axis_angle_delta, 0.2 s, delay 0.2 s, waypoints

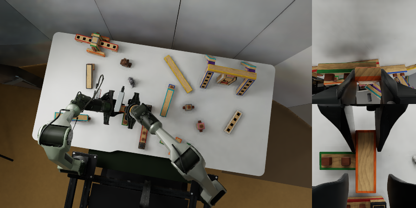R 291 118 108, 9 32 -94, 100 -1 9, 46. L 292 169 68, 7 -67 -74, 100 0 9, 31. Camera 210 -23 1295, 11 2 -99, 18 -98 0

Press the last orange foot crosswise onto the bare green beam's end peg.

right position: 1.3 -6.9 2.0; rotation: -0.34 0.37 -0.87 5.8; gripper: 4.7
left position: 0.8 0.3 -0.2; rotation: -0.28 0.28 0.92 2.7; gripper: 0.1
